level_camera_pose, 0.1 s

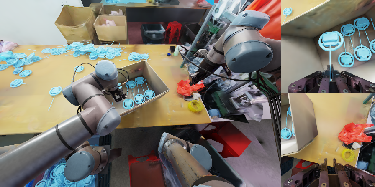R 333 403 322, 0 100 0, 96 0 29, 20. L -175 520 296, -18 96 19, 98 17 10, 4. Camera 755, 2 86 51, 100 -3 0
R583601331500600500596500529020 L456630324482596519598517510004

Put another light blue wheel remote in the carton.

R583601330500600500596500529019 L459650339483598512597514519000
